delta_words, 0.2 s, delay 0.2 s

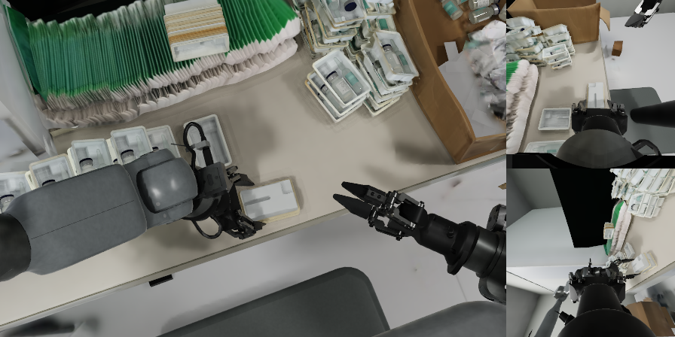R 129 1109 260, -91 -6 40, -6 100 0, 74. L 5 1297 283, 48 87 13, 27 0 -96, 71. Camera 1336, 0 97 26, 100 0 0

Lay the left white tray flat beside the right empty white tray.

R right 0 tipaway 0 open 1 L right 3 down 1 away 1 tipaway 0 close 8
